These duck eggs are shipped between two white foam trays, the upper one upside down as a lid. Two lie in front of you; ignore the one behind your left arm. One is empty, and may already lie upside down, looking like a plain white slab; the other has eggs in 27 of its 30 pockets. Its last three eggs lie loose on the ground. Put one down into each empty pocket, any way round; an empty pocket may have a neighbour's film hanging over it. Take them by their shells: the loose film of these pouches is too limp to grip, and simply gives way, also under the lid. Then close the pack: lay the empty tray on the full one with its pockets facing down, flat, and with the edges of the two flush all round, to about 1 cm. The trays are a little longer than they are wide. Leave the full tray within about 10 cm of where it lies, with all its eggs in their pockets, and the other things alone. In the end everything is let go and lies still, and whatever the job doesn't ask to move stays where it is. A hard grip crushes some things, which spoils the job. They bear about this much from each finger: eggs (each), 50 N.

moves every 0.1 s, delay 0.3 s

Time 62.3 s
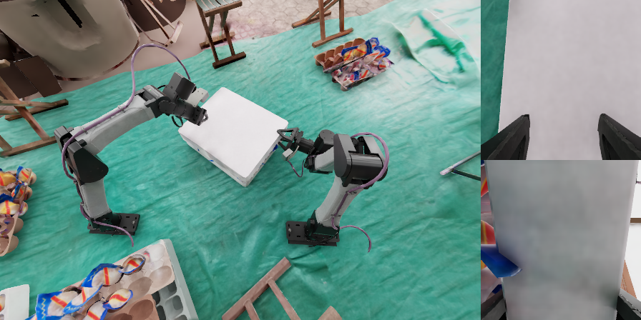C567 R537668348411506546495400503063 L456657366530586541583497445049

L497523497
L496522496
L497517496
L496513496
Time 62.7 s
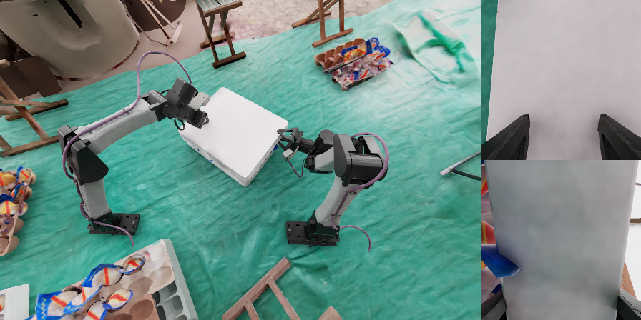C567 R537668348411506546495400503063 L456661366530586541583497445049

L494513494497501502500
L494513493497501503500
L493513492496501503500
L493513492496501503500
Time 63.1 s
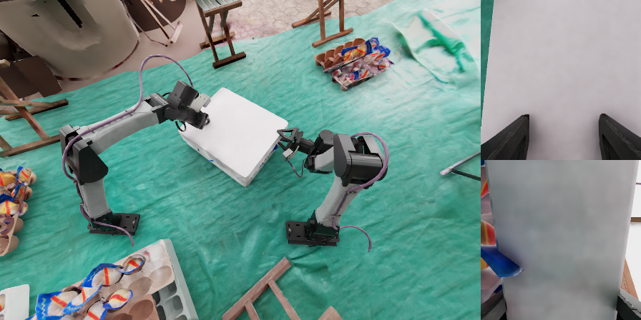C567 R537668348411506546495400504063 L457663367532585542583496445049

L493513492496501503500
L493512492496501503500
L493512492496501504500
L494512492496501504500
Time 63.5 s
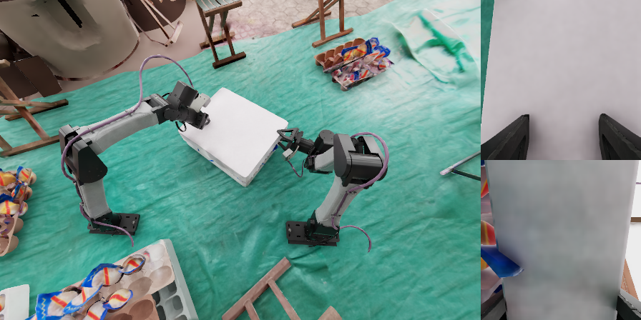C567 R537668348411506546495400504063 L457663367532584543583496445049

L494512492495501504500
L493512493495501504500
R500499500500500500516 L493512493495501504500
R500499500500500500516 L494512492495501504500
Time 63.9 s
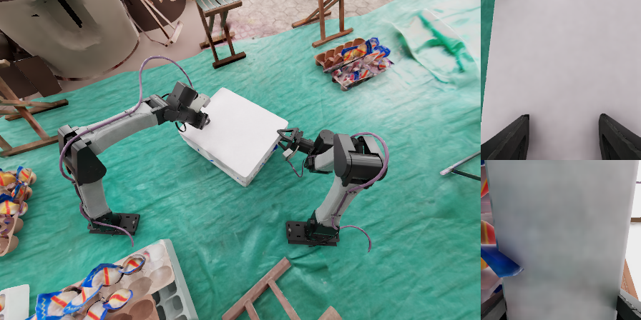C567 R537668349411506546495400504063 L457663367533584543583496445049

R500499500500500500511 L495513493496501504500
L495512494496501504500
L495511494496500503500
L495511495496500503500
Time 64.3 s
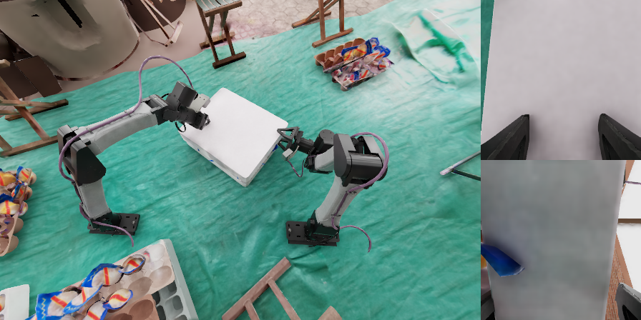C567 R537668349411506546494400502077 L457663367533584543583496444049

R501499499 L495511494496500503500
R502499499 L495511494496500503500
R505499498 L496511494496500503500
R507499497 L495511495496500503500
R511499495 L495511495496499503500
R513499493 L495511495496499503500
R516498491 L496511494496499503500
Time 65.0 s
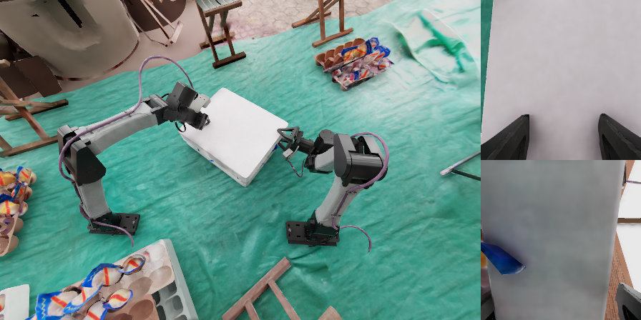C567 R537668349412506546494400503077 L457663367533584543582496443049

R517498489 L496511495496499503500
R518497487 L495511495496499503500
R518496486501497500500 L495510496496499503500
R516497484500496500500 L496510497497499502500
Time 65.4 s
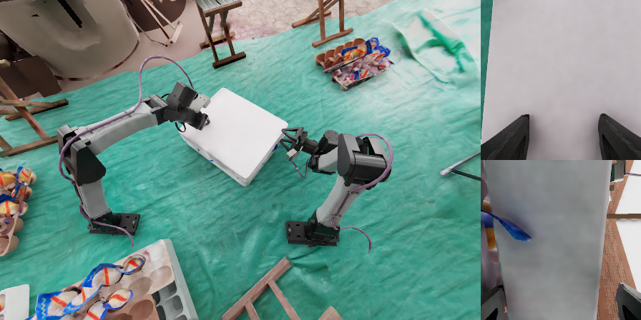C567 R542669349413506548495400504077 L457663367533584543582497443049

R515498484499496501500 L496510496497499502500
R511498485499496501500 L498501497497499502500
R508498486499496501500 L499491498497499502500
R502498489499496501500 L494478502497499502500
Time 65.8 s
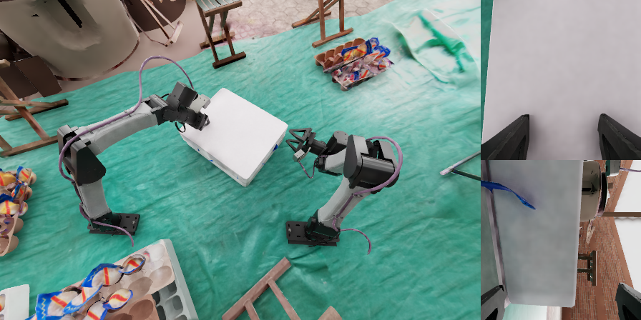C567 R550667347413506549494400502077 L457663366533585542582497443049

R499498491499496501500 L491465508
R497499493500497501500 L488458517
R498498494 L484453526505499496500
R498497494 L489461524506499495500
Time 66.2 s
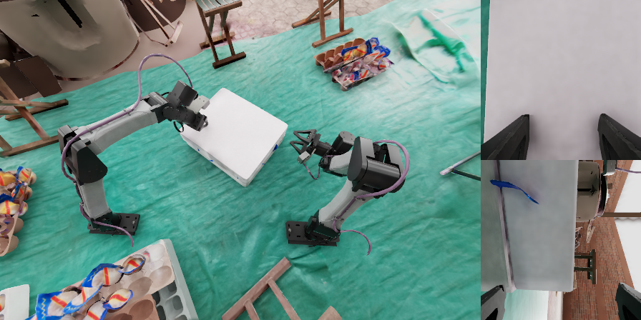C567 R553667345413506549495400503077 L454663364528589537582498443049

R498498494 L498473519506500495500
R498498495 L506481513506501495500
R499499496 L510481513507502495500
R499499497 L512478514509501494500
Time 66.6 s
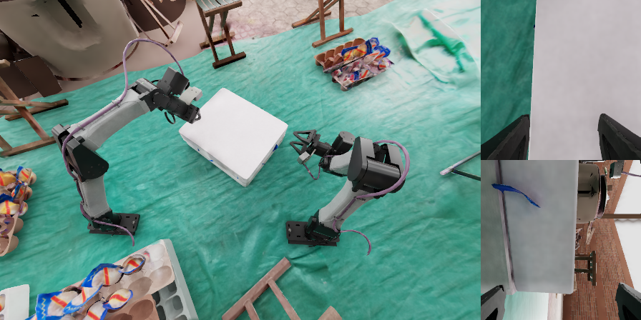C567 R553667345412506548495400503077 L448656367525590534584497446049

R499500498 L513475515510501493500
R500500499 L512477515510501493500
L509480513508500494500
L506485508506500496500
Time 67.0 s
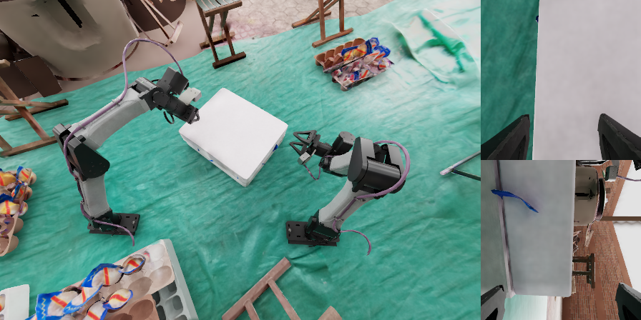C567 R552667344412505546495400502077 L447657367525591533584497445049

L504489504504500497500
L501494501
L499496500
L498497498
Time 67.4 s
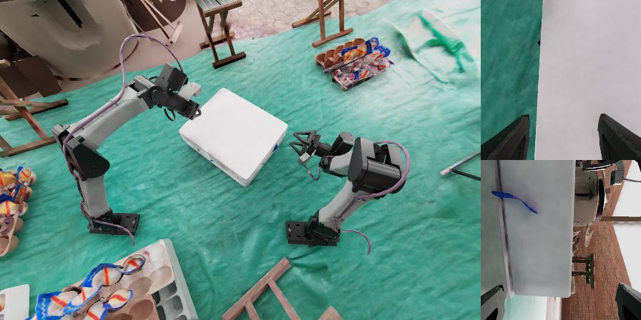C567 R552667344412505546495400502077 L450653370529588538583497445049

L498497497
L498498497
L498498497
L498499498
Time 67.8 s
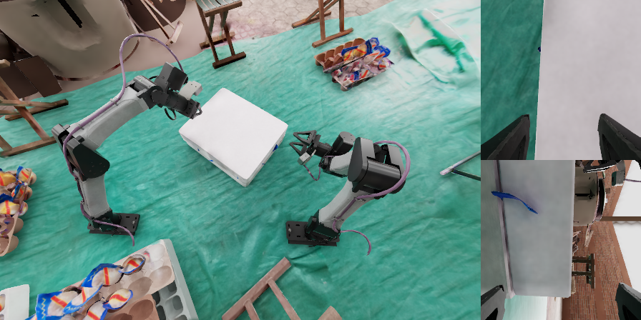C567 R552667344412505546495400502077 L450652371530587540583497445049

hold
L499502499
L499503499
L499502499
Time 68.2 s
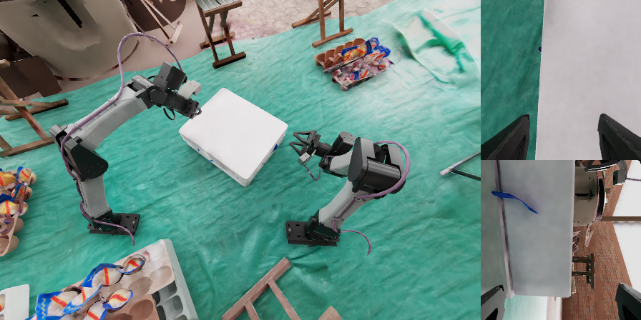C567 R552667344412505546495400502077 L450651371530586540583497445049

hold
hold
hold
hold
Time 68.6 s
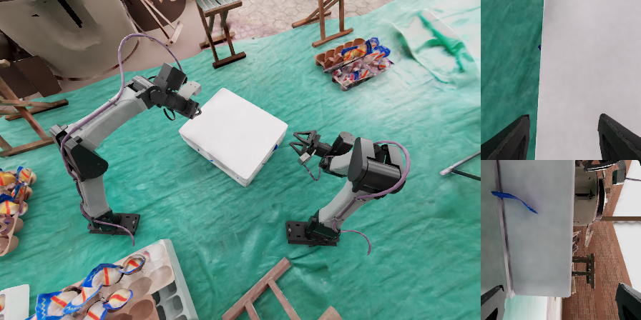C567 R552667344412505546495400502077 L450652371530587540583497445049

hold
hold
hold
hold
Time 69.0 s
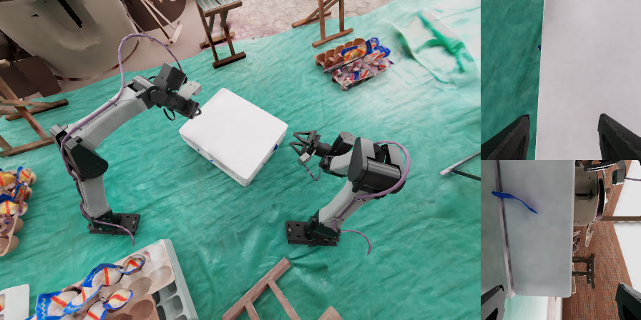C567 R552667343412505546495400503077 L450652371530587540583497445049

hold
hold
hold
hold
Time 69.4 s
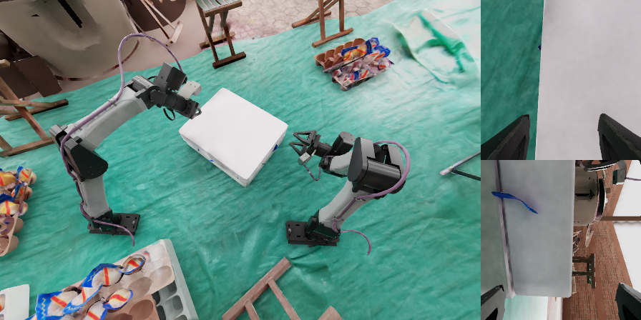C567 R552667343412505546495400503077 L450651371530587540583497445049

hold
hold
hold
hold
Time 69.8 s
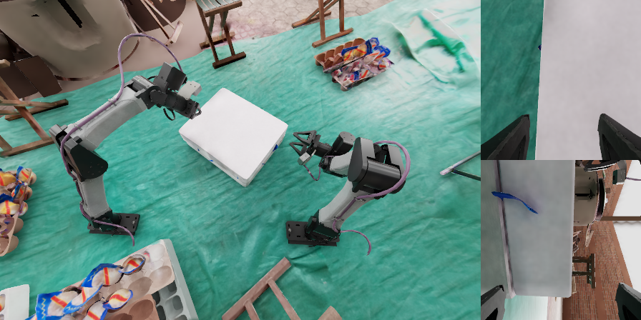C567 R552667343412505546495400503077 L450651371530587540583497445049

done
